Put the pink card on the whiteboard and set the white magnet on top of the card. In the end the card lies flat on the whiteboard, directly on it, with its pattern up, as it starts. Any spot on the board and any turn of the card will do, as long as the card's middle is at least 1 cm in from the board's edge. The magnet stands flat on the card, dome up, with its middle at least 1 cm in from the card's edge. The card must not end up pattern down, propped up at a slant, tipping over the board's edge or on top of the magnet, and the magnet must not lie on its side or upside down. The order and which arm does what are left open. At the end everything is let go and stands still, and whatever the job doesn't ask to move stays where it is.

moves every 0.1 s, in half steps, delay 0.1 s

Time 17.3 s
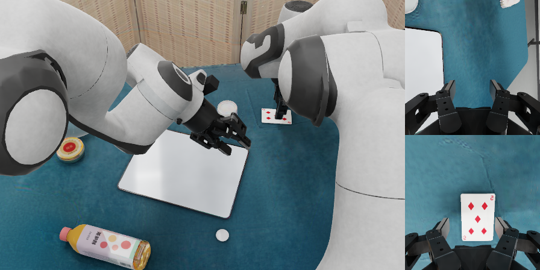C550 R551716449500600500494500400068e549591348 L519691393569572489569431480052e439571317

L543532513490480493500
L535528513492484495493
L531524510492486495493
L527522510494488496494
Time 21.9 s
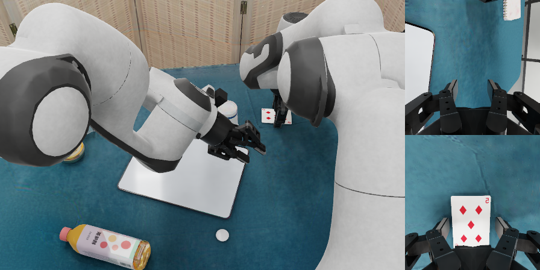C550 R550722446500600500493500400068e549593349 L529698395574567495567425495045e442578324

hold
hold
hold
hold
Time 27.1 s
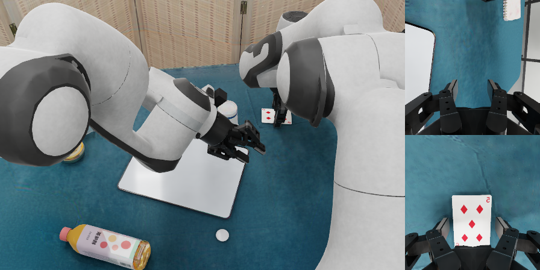C550 R550722446500600499493499400067e549593349 L529698395574567495566425495045e442578324

R500500502502500500495
hold
hold
hold
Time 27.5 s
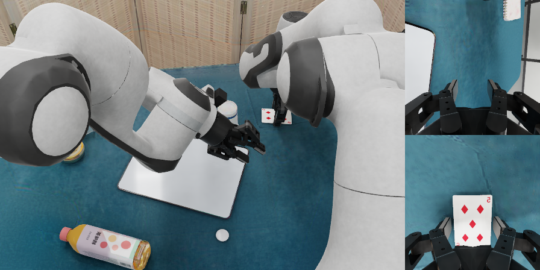C550 R550721447500600500493500400062e549593349 L529698395574567495566425495045e442578324

hold
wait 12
R500500500500500500494
R500500500500500500494
R500500500500500500495
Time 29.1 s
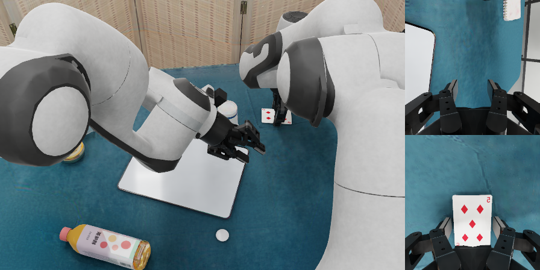C550 R550721446500600500493500400056e549593349 L529698395574567495566425495045e442578324

R500502502
R500504502
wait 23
R500502502500500500460
R500502502500500500460
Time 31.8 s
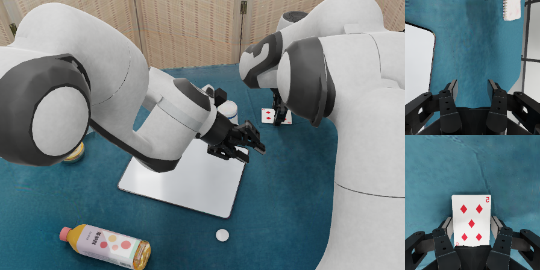C550 R550721446500600500493500400055e549592348 L529698395574567495566425495045e442578324

R500502502500500500460
R500504500498500500460
R500504500498500500460
R500504500498500500460
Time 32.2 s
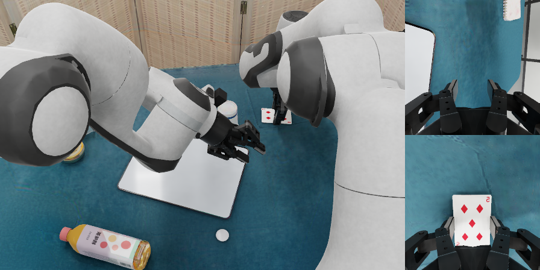C550 R550721447500600500493500400051e549592348 L529698395574567495566425495045e442578324

R500504500
R500504500
R500504500
R500504500
R500504500
R500504500
R500504500
R500504500
R500504500
R500504500
R500504500
R500504500
R500504500
R500504500
R500504500
R500504500
R500504500
R500502500
R500498500
R500490500
R500482500
R501474488
R500466476
R495462456499500510490
R493458437500500520490
R491454411502500530490
R488452389501500538490
R490450373501500540490
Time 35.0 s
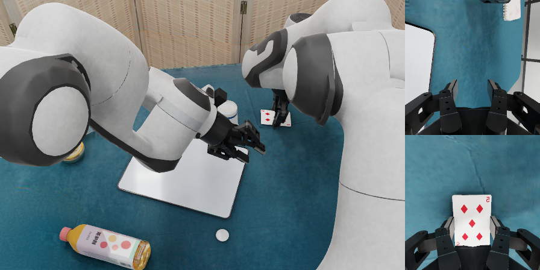C550 R549720443493600501493501400051e551589346 L529698395574567495566425495045e442578324

R488450365501498538490
R488452389502498528490
R486452389502496526490
R480452388504498528490
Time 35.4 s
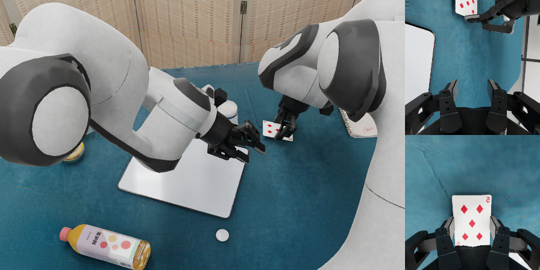C550 R549719429475597501492499400051e559582340 L529698395574567495566425495045e442578324

R481454404504496522490
R486454397504496524490
R486454391504498526490
R487456407504498522490
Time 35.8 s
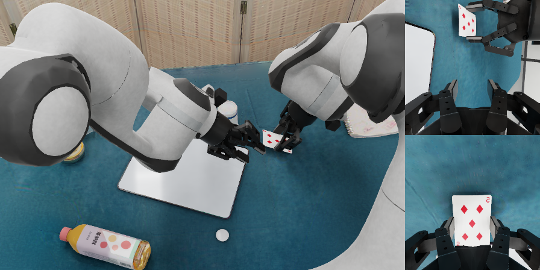C550 R547717419463593502492499400051e563577334 L529698395574567495566425495045e442578324

R489458401504496524490
R486458397504496528490
R482458396504496532490
R484460394503496536490
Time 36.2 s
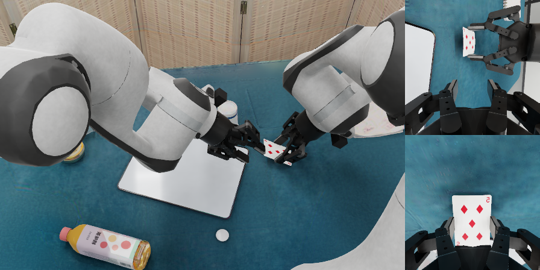C550 R546716409452587504491500400051e567574329 L529698395574567495566425495045e442578324

R485460409503496536490
R486462419503496538490
R486464441504496526490 L512510499
R485466457505496516490 L524520498
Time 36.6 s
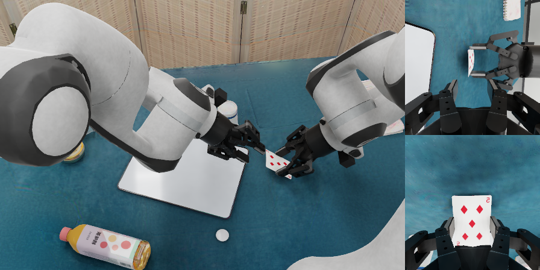C550 R546715399438578505492499400051e572573326 L529698395574567494566425495045e442578324

R482468471503496510490 L524520500
R478470476504496506490 L528528502
R480470476504496506490 L526532506
R482470477504496506490 L525532510
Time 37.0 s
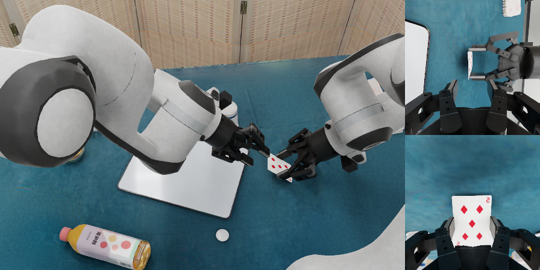C550 R546714397435576505492499400051e573572325 L532700393574566493566425495045e444579324

R490472479 L523530510
R499474484 L521526512
R503480490 L519524511
R502488496 L519522511
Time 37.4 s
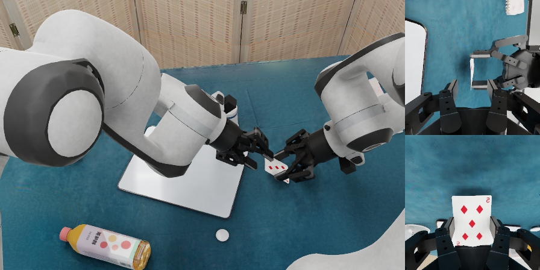C550 R544712394433574504494500400051e572571323 L534703393574567492567426495045e445581326

L521522510
R498504502 L519518509
R498506504 L515516509
R500508504 L511512509
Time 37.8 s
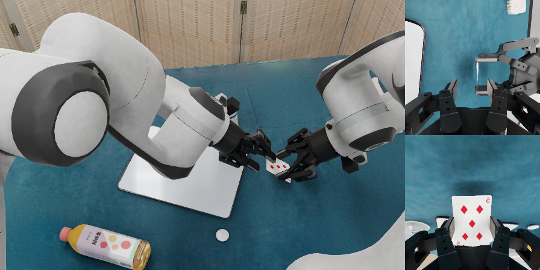C550 R544710394433574505494501400051e571569321 L536705393574567492567426494045e446582327

R500508504 L509510511502494500500
R500508504 L507508511502494500500
R500508504 L507508509502494500500
R500508504 L508506507
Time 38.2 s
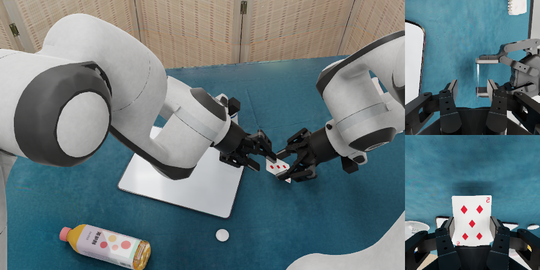C550 R544710394433574505494501400051e571569321 L536705394573568493567426494045e447583328

R500506506 L508504505
R500506506 L506502502
R502504506
R501502508
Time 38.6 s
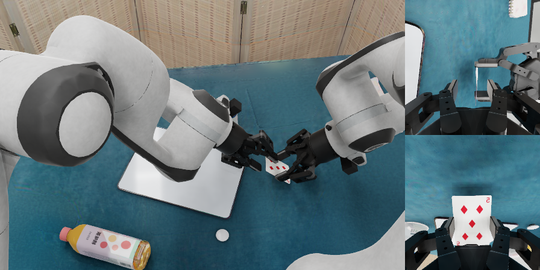C550 R544710393433574504494500400051e571570321 L537706394574567495567426496045e447584328

R501502508
R503500508
R502502506
R502502504
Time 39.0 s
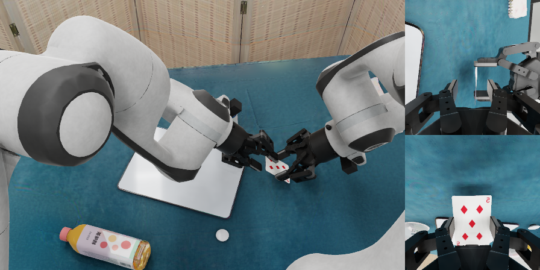C550 R544711394433574505494500400051e572570321 L538706394574567495567426496045e447584328

hold
hold
hold
hold
L500494500500500498475
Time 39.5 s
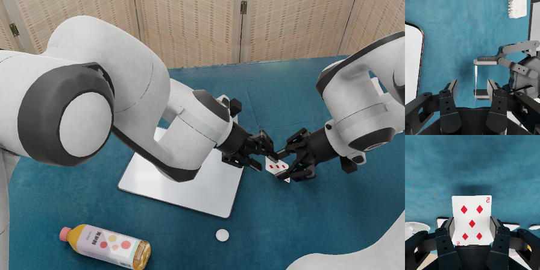C550 R544711394432574505494501400051e572570322 L538706394574567495567426496045e447584328

L502492498500500498475
L502492498500500500476
L502492498500500500492
L502494498
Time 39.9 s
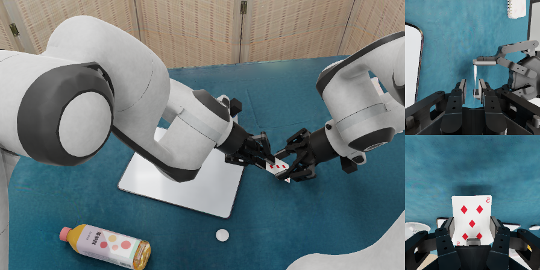C550 R544711394433574505494501400051e572570322 L538706394574567495567426496020e447584328

L500494500
L500494500
L500494500
L498496498
L498496498
L498496498
L498496498
L498498498
L498500496
L498500496
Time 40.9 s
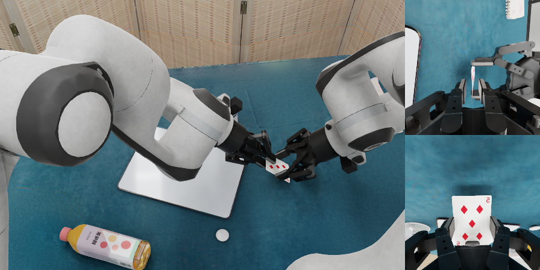C550 R544711394433574505494501400051e572570322 L538705395574567495567426495020e447584328

L498502496
L498502496498500500480
L498502496498500500480
L498502496498500500481
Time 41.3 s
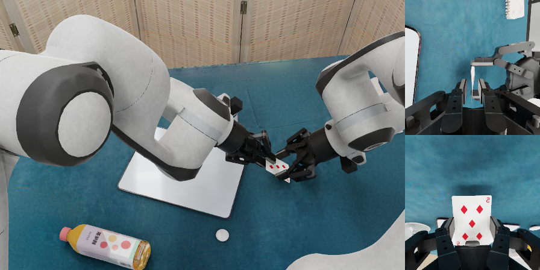C550 R544711394433574505494501400051e572570322 L538705395574567495567426495012e447584328

L500498496
L500498496
L500498496
L500500496
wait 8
R502498500500500498519
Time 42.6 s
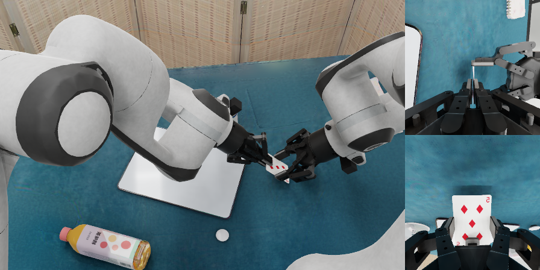C550 R544711394433574505494500400051e572570322 L538705394574567495567426496003e447584328

R502498500500500498519
R502498500500500498519
R500498500500500500512
L497500508
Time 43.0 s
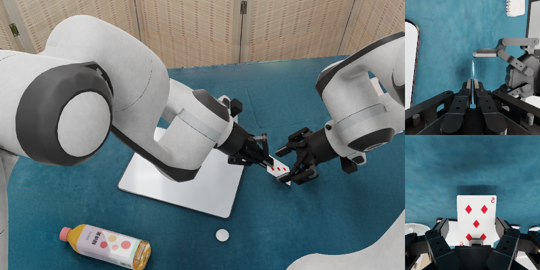C550 R544711394433574505493501400069e572570322 L538705393575566493566425497003e447584328

R498496498 L497498510
R498496498 L497498510
R498496498 L497500510
R498496498 L497502508
R498496498 L498504506
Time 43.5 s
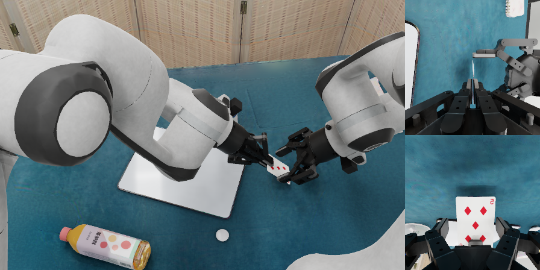C550 R544711394433574505493501400070e572570322 L538705394575566494566425496003e447583328

R498496498 L500504504
R506488498
R514480497
R528466496500498498500
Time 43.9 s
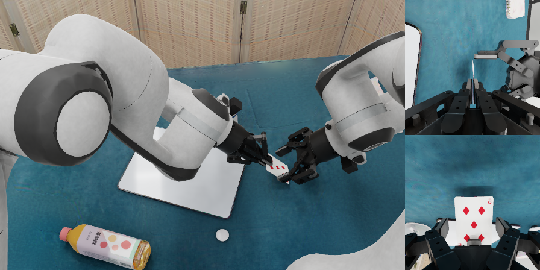C550 R544710394433574505494501400070e571569321 L538705394574567495566425496003e447583328

R541454493500496496500
R555444490503484484500 L500486500505504516497
R563438489506474474500 L498468502510506533497
R569436485507468466500 L492450501511506545497
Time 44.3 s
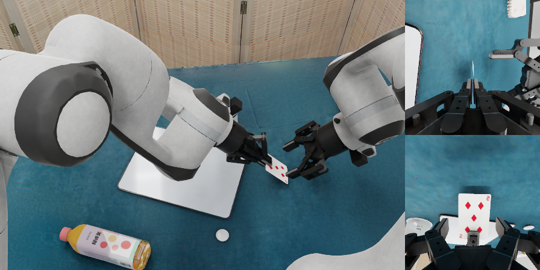C550 R550705394436577503499504400070e569567317 L537705394572569494569428494003e447583327

R571438485509466465500 L488434499512506549497
R574444479509464463500 L476438496512504551497
R576454476509464463500 L460450495512504551497
R577464470509464463494 L444468492512504551497
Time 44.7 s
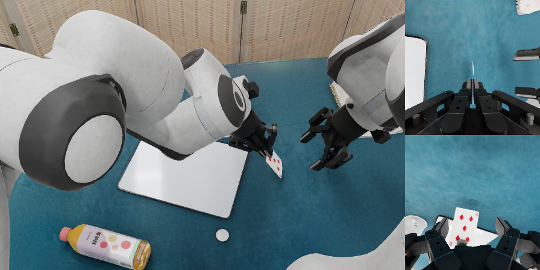C550 R561696393452588498518508402070e564562310 L536697396552585497584448486003e453577319

R575472466509462463494 L433478489510506551497
R569478463511460463490 L425486488508506553497
R565484465511460463495 L421490488508504553497
R556488470513460461491 L417494488508504553497
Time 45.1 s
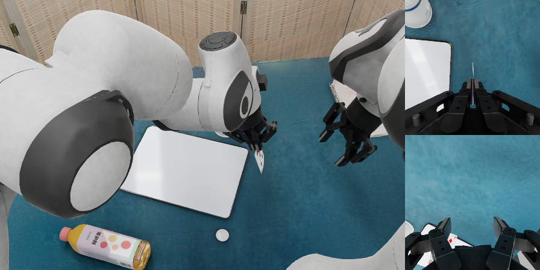C550 R572690390469595494538507408061e560559304 L528693397527596503594474479003e456573311

R550490474515458459495 L415496488508504551497
R540492477515458459491 L411498487508504551497
R532494478515458461495 L409500487508504553497
R519498481510470473500 L409502487510504553497
